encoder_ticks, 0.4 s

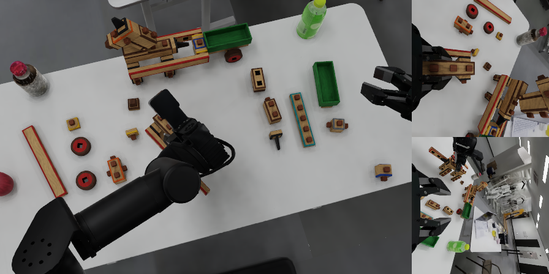R joints 27 -68 -23 -109 -72 24 26, 474 -368 316, 72 59 -37, 55 -81 -21, 49. L joints -62 20 -91 -87 124 -14 84, 521 52 133, 45 25 -86, 49 -87 1, 31. Camera 239 46 1045, 27 -7 -96, -25 -97 0
2353,1271,1791,805,1230,2320,2340,49,1344,2280,1010,1061,3456,1886,2999,31

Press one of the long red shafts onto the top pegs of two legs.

2353,1271,1791,805,1230,2320,2340,49,1349,2271,995,1085,3451,1884,2980,0
